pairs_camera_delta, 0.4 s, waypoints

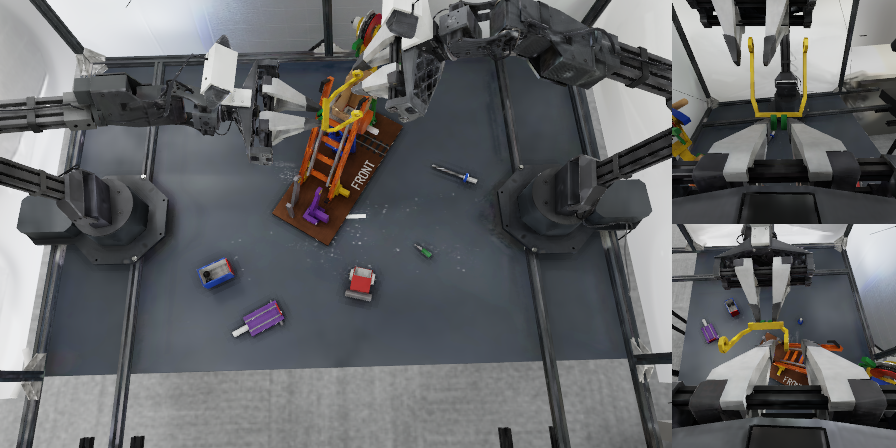R 37 -203 635, -78 11 61, 5 -97 24, 28. L -34 -161 681, 99 6 11, -3 97 -24, 18. Camera 968, -1 -30 -95

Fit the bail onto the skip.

R: position x=-30 y=+6 z=+24 rotation rx=+0.2 ry=+0.8 rz=-0.7 grip=-1 | L: position x=+0 y=+0 z=+0 rotation rx=+0.0 ry=-0.1 rz=+0.0 grip=-18
